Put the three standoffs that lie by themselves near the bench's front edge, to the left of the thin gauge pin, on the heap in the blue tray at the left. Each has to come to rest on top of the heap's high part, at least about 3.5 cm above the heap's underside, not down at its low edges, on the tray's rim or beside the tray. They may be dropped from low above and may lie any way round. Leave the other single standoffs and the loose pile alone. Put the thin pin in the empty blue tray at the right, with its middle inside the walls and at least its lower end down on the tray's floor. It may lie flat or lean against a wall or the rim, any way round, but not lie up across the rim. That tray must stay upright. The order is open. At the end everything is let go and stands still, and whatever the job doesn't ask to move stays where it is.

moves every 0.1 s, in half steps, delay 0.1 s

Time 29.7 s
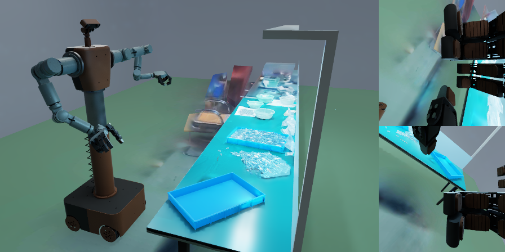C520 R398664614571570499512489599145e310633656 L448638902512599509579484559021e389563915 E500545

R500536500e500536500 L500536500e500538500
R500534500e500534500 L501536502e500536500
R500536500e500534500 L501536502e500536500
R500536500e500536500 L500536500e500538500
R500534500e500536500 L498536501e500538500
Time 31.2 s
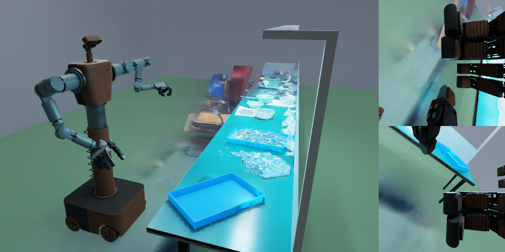C520 R398690614572570499512489599145e310660656 L448664902512599510579484559021e389590915 E500545

R500534500e500534500 L500536500e500536500
R500534500e500534500 L500536500e500538500
R500536500e500536500 L500536500e500536500
R500536500e500536500 L500536500e500538500
R500536500e500536500 L501536502e500536500
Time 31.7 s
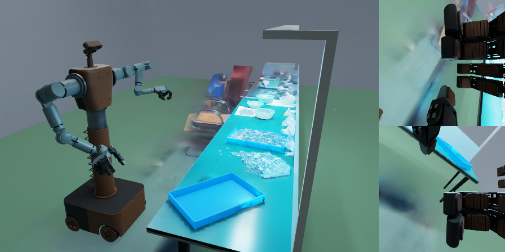C520 R398699614572570499512489599145e310668656 L448673902512599509579485559021e389598915 E500545

R500536500e500536500 L501536502e500536500
R500536500e500536500 L500536500e500538500
R500534500e500534500 L500536500e500538500
R500534500e500534500 L500536500e500536500
R500536500e500536500 L500536500e500536500
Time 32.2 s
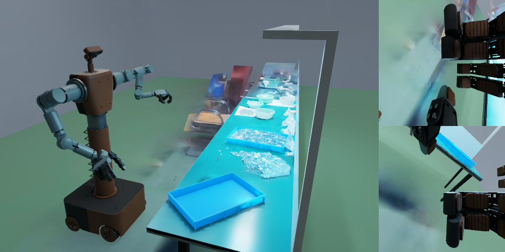C520 R398708614572570499512489599145e310677656 L448682902512599509579484559021e389607915 E500545

R500536500e500536500 L498536501e500536500
R500536500e500536500 L499536503e500536500
R500524500e500524500 L501524502e500524500
R500512500e500512500 L500512500e500512500
R500506500e499506498 L500506500e500508500
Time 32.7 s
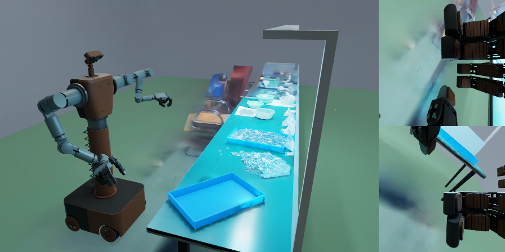C520 R398715614571570498512489599145e310684656 L448689902512599510579484559021e389614915 E500545

R500504500e499508498 L500506500e500508500
R500506500e497510499 L500506500e500508500
R501506502e499512496 L500506500e498508501
R500506500e499510498 L500506500e500508500
R500506500e499508498 L500506500e500508500
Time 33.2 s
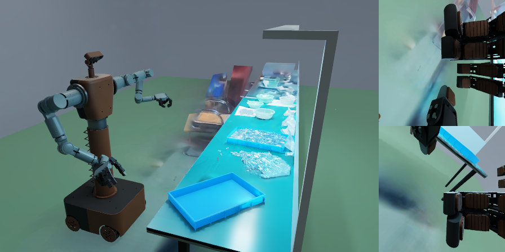C520 R398716614571570499512489599145e310685656 L448690902512599509579485559021e389616915 E500545

R501506502e499510498 L501506502e500508500
R500506500e497512497 L500506500e498508501
R500508500e500510500 L500508500e500510500
R500506500e499508498 L500506500e500508500
R501504502e499508498 L501506502e500506500
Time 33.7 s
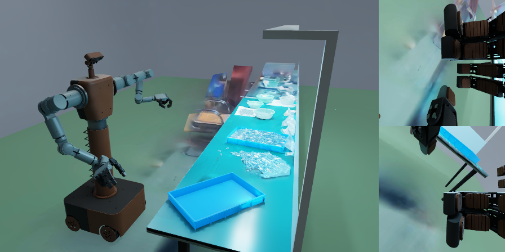C520 R398718614571570499512489599145e310686656 L448692902512599509579485560021e389617915 E500545

R500504500e499512496 L501506502e500508500
R500506500e497514497 L500506500e498508501
R501508502e500510500 L500508500e500510500
R500506500e500506500 L500506500e500508500
R499506498e499508498 L500506500e500508500
